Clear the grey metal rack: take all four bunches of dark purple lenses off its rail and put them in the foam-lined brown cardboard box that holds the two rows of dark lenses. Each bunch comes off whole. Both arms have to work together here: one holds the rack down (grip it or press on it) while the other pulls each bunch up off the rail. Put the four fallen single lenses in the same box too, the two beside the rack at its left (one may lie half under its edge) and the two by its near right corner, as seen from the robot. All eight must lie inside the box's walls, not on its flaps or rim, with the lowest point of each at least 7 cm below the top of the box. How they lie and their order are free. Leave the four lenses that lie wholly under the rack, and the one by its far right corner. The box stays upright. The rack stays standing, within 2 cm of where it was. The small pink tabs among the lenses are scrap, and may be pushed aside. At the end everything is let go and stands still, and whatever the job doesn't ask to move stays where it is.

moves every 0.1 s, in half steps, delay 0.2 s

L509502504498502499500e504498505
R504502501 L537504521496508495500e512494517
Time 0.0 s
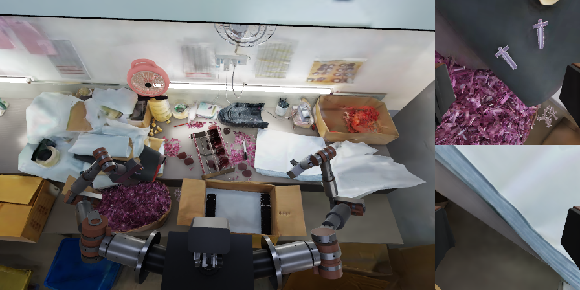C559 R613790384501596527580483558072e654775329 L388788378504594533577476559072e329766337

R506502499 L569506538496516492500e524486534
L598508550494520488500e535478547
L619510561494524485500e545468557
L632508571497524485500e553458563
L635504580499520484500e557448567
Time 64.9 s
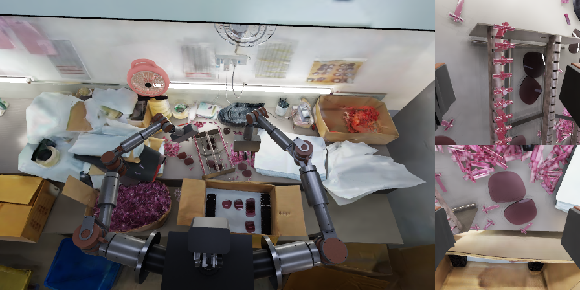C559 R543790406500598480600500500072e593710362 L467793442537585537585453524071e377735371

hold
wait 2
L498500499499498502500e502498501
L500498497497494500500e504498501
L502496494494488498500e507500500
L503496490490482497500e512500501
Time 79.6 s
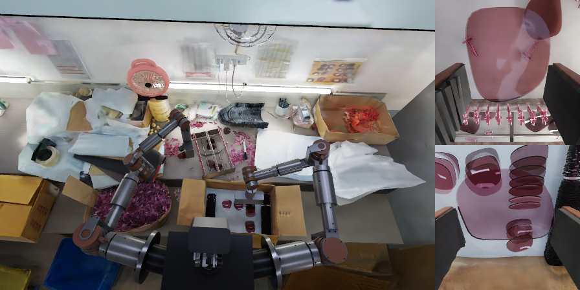C559 R543818338505600502600495494058e608718362 L462792412499600500475500597049e401739371

R457584414494502508500e454606485
R474546445496502505500e473562487
R491518476e489526494
R498502493
hold
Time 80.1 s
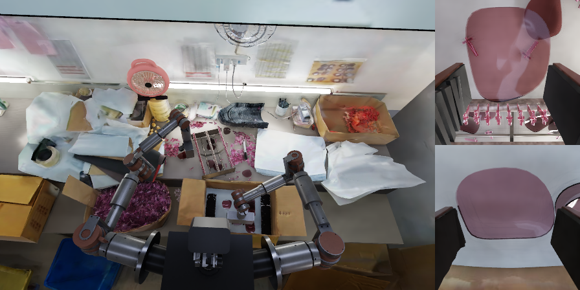C559 R534837321500600499600500492058e597742361 L462792412499600500475500597049e401739371

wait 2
R500512500
R500522500
R500516500
R500514500
R500518500
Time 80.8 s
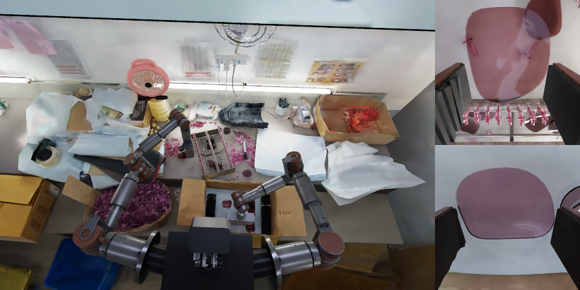C559 R534840322500600500600500492058e597744361 L462792412499600500475500597049e401739371

R501514498
R501512498
R500514500
R500508500500500500514
R501502498500500500514
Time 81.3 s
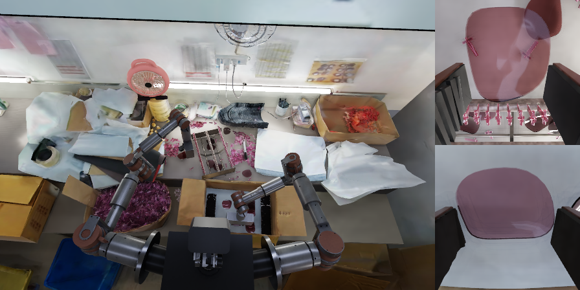C559 R534843322500600500600500492058e597746360 L462792412499600500475500597049e401739371

hold
hold
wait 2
R500488500
R500476500
R499472502
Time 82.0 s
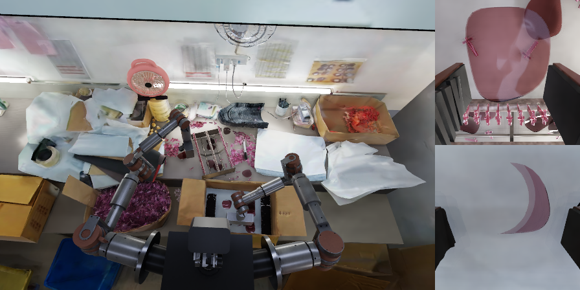C559 R534843321500600499600500492072e597746360 L462792412499600500475500597049e401739371

R497472500
R499476502
R500488500
hold
hold
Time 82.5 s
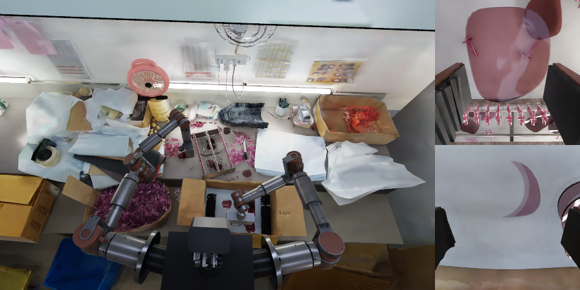C559 R534837321500600500600500492072e597742361 L462792412499600500475500597049e401739371

hold
R501494508e502490501
R508474529501498496500e507464508
R516448552502496494500e511434511
R515424569502496494500e519404512
R515400579502496494500e520380507
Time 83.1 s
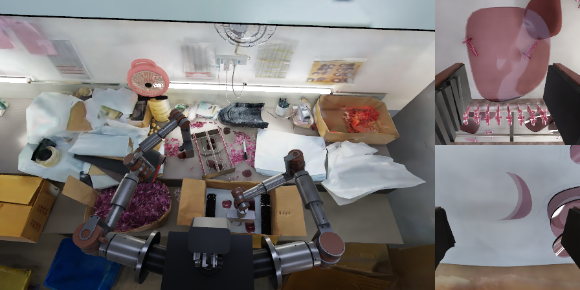C559 R536831326503600500600497494072e598733362 L462792412499600500475500597049e401739371

R511380574501496496500e524370498
R504366571e527364488
R497364556502496504500e528370476
R493366545502494507500e531378469
R491380531502496507500e528398466
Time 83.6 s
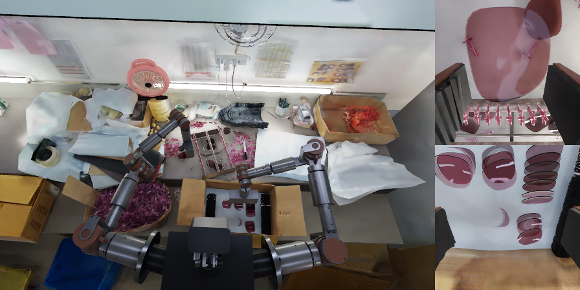C559 R538800343505600499600495499072e604704361 L462792412499600500475500597049e401739371

R490406520502498507500e520424470
R494446511501498506500e515456481
R498478506e506484492
R499496502
hold
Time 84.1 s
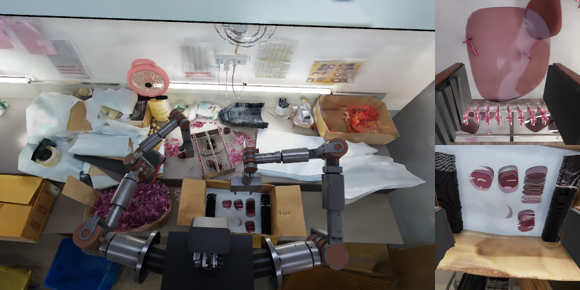C559 R536780348500600500600500501072e610686355 L462792412499600500475500597049e401739371

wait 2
R501502518500502500500e506506502
R501510564500506503500e516526509
R512524613502510504500e528546516
R536540641500514503500e535560517
R558550645498518499500e536564515
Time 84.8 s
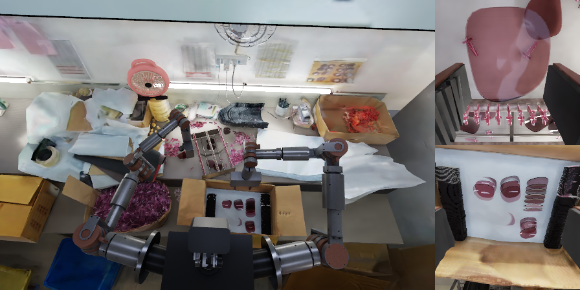C559 R536782362498600501600502498072e613690357 L462792412499600500475500597049e401739371

R567548619498516496500e531556511
R549534570498510499500e521536506
R521516526e509514502
R505504504
hold
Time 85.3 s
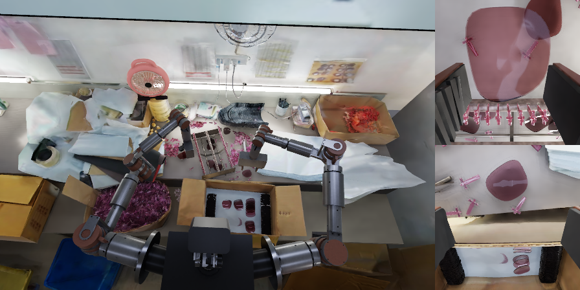C559 R550792387500600500599500487072e619701359 L462792412499600500475500597049e401739371

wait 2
L507498498503504500500e501500498
L524492485503518500500e511496499
L549486469503534500500e527490498
L571478453506550499500e539486495
L582474439506564502500e549484492
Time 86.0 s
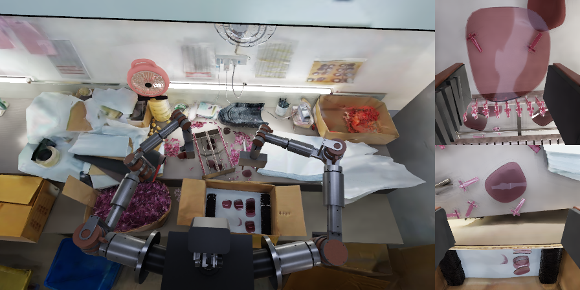C559 R550792387500600500599500487072e620702359 L467791408500600501488499599049e404737370

L591472424508572503500e559480489
L594472410509580504500e561478486
L591474401509586504500e563476483
L586478394510586507500e564476479
L575482391510584510500e564476476
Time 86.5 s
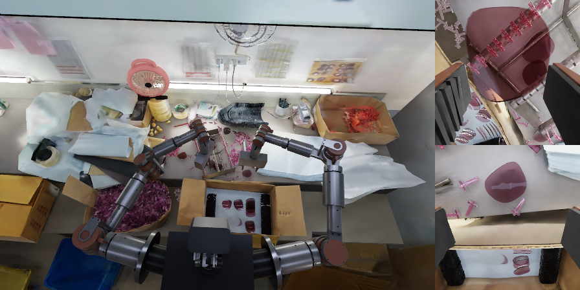C559 R550792387500600500599500487072e620702359 L491783387501600508558493581049e419732367

L564486393508582509500e559478475
L551490398507576510500e552480474
L538494411507566510500e547482475
L529498426506554509500e537486478
L517500445504540508500e528490483
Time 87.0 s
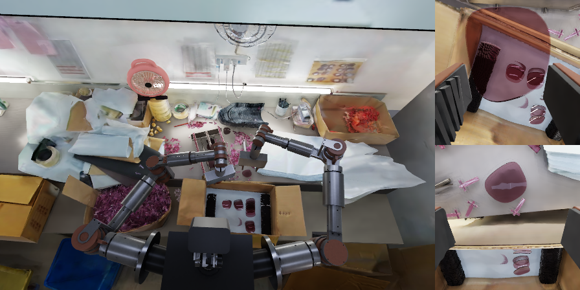C559 R550792387500600500599500487072e620702359 L507780359501599515598496519049e433727361

L509500469502522504500e514494491
L504500488502506501500e505498496
hold
hold
hold
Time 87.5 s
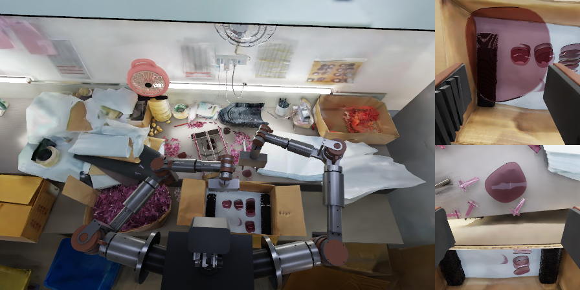C559 R550792387500600500599500487072e620702359 L510780351500599517600500500049e438726358

hold
L505516496498502499500e500506500
L515558487497504498500e500526497
L524610468494504495500e501548496
L526650447490506493500e500564493
L519670426488508493500e500574487
L508674410484508495500e501578483
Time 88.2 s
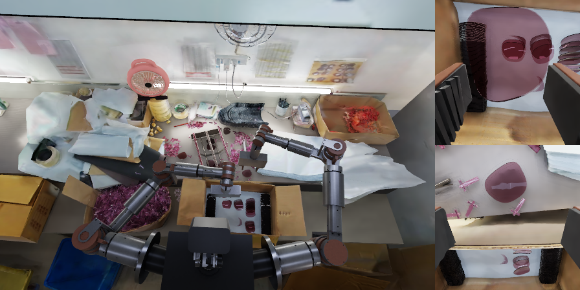C559 R550792387500600500599500487072e620702359 L516801344506599513600495496049e438734357

L497656405482508494500e499570482
L490622414485508496500e497556485
L490574447491504498500e499534489
L496528479e498514496
L498504496
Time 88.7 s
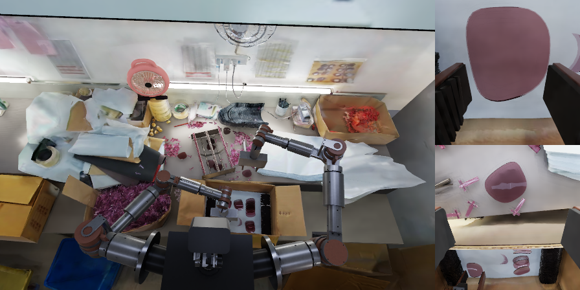C559 R550792387500600500599500487072e620702359 L516836323511599500599489491049e438749353

hold
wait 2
R500512500
R500524500
R500528500
R500528500
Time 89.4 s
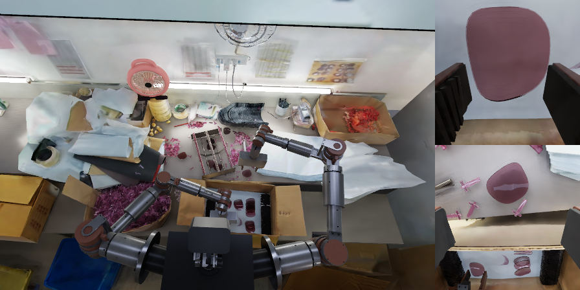C559 R549794387499600500599501487072e619703360 L516837322511599499599489491049e438750353

R498524499
R498522499
R500524500
R500522500
R500520500
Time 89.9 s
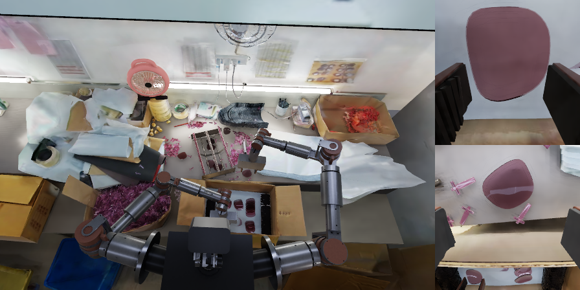C559 R549800387499600500599501487072e619706361 L516837322511599499599489491049e438750353

R498520499
R498518499
R500512500
R500510500
R500512500
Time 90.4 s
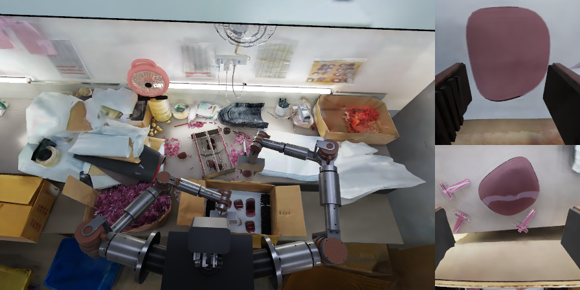C559 R549805387499600500599501487072e618709361 L516837322511599499599489491049e438750353

R500512500
R500510500
R500510500
R498508499
R498508499
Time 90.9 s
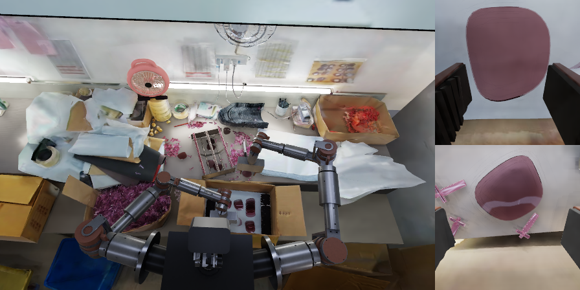C559 R549808387499600500599501487072e618711361 L516837322511599499599489491049e438750353

R500508500
R500506500
R500504500
R500506500
R500506500
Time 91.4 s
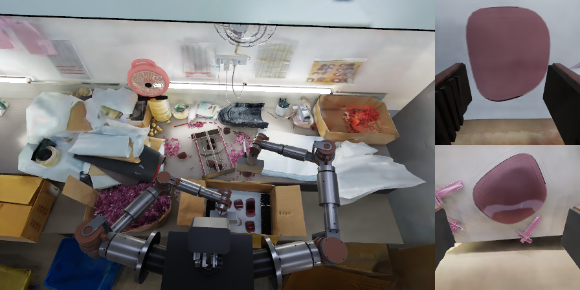C559 R548810387499600500599501487072e617712362 L516837322511599499599489491049e438750353

R500504500
R500504500
R500504500
R500504500
R500506500
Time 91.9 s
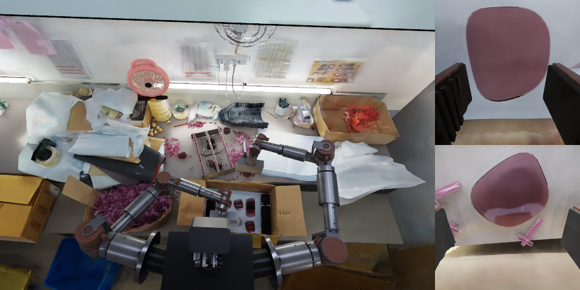C559 R548811387499600500599501487072e617712362 L516837322511599499599489491049e438750353

R500506500
R498504499
R500504500
hold
hold
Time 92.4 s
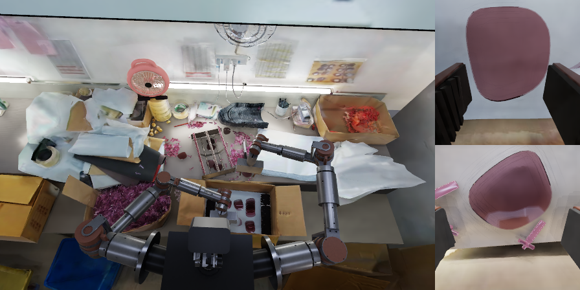C559 R548812387499600500599501487072e617713362 L516837322511599499599489491049e438750353

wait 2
R502512501 L500506500
R503524500 L500512500
R504520498 L500516500
R503510500 L500516500
R500506500 L498518499
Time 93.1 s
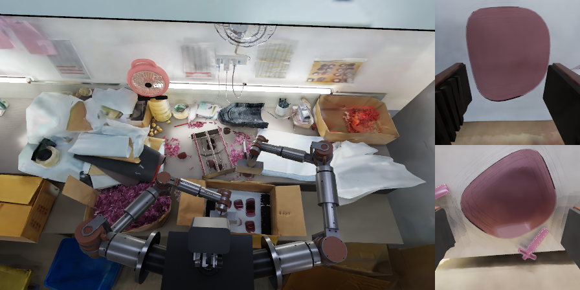C559 R549816387499600500599501487072e617715362 L516839322511599499599489491049e438751352

R500506500 L498522499
L500520500
L500514500
R500500500500500500495 L498508499500500500523
R500500500500500500495 L498502499500500500523
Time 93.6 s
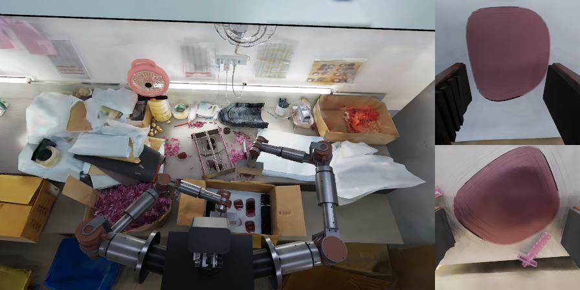C559 R549816387499600500599501487072e617715362 L515844322511599499599489491049e438753351

R500500500500500500493 L500500500500500500507
R500500500500498500493
R498500499500498500493
R500500500500498500493
R498500499500500500493
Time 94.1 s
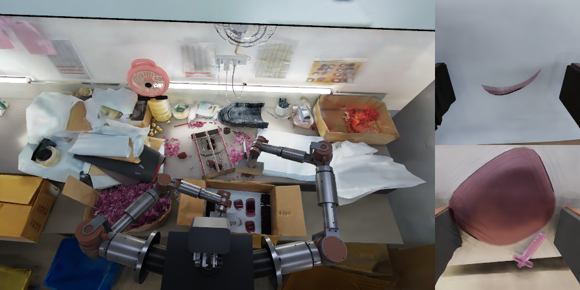C559 R550817387500600500599500487060e617715362 L515844322511599499599489491072e438754351

R498500499500500500495
R500500500500500500495
R500492500500500500507
R498484499
R499478502
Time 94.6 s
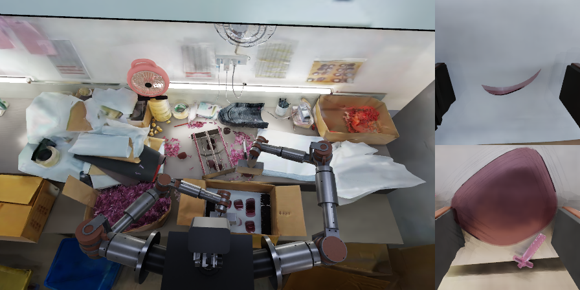C559 R550816387500600500599500487059e617714362 L515844322511599499599489491072e438754351

R499474502
R500472500
R500472500
R499472502 Le498512496
R499482502 Le498512496
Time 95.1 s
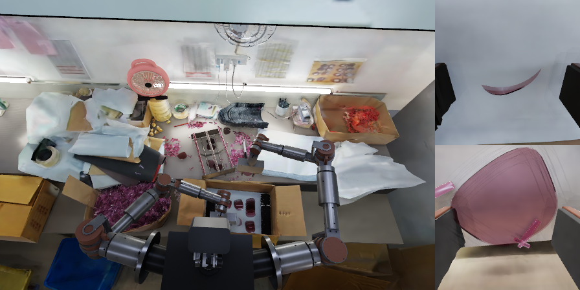C559 R549810387500600500599500487059e618712362 L515844322511599499599489491072e438754351

R500482500
R500476500
R499474502
R499476502
R500480500
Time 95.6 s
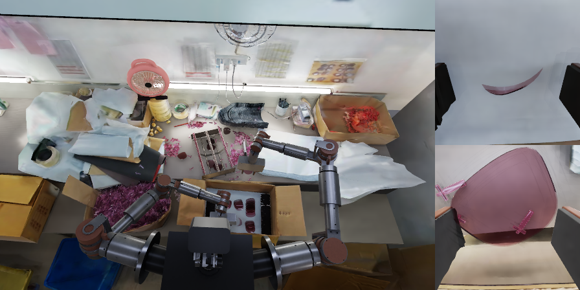C559 R549804387500600500599500487059e618708361 L515844322511599499599489491072e438755351

R500482500
R500486500
R500482500 L500488500
R500474500 L500478500
R499472502 L502474501
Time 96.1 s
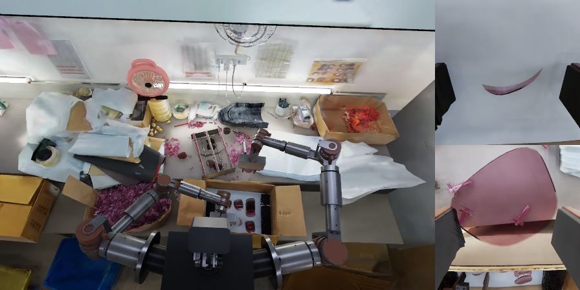C559 R549799387500600500599500487059e619705360 L515844322511599499599489491072e438755351

R499472502 L500474500
R499472502 L500476500
R500482500 L502486501
R500494500 L502494501
hold
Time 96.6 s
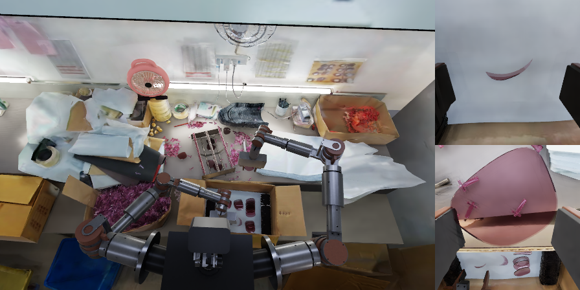C559 R549792387500600500599500487059e619702360 L515838322511599500599489491072e438751352

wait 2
L502486507e503490502
L509448522503496500500e506458512
L514400538508492499500e511420519
L515360547511492499500e511388521
L513334543514492498500e509366514
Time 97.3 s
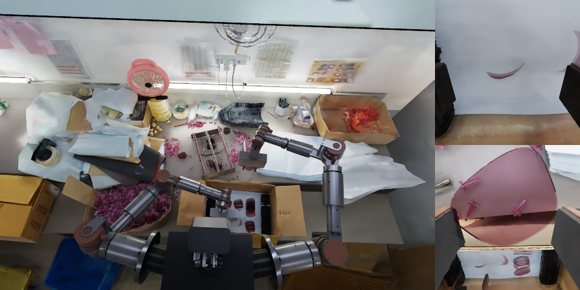C559 R549792387500600500599500487059e619702360 L516826327510599502599490494072e438741354

L506326525514492498500e508356503
L499332512516494499500e504358491
L493354500514496501500e502376484
L493388492511498499500e499404482
L495434494508500499500e497440488
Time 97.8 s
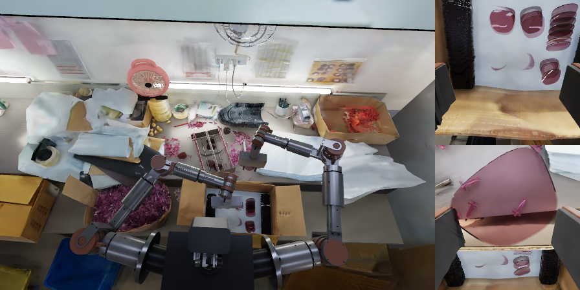C559 R549792387500600500599500487059e619702360 L517783332510598515600490500072e440711355

L497476498e499476494
L500496500
hold
hold
hold
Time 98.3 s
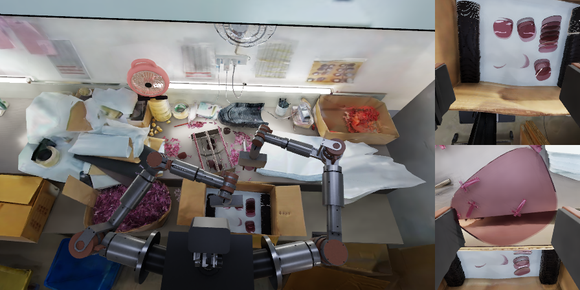C559 R549792387500600500599500487059e619702360 L516775331510598518599490500072e438702355

L500496513498492499500e494504505
L504488551494470491500e478514519
L504482604491444486500e458528536
L489484650486422482500e440542545
L462494688482404481500e423554552
L422512714479388484500e410562552
L382536720479380489500e402570546
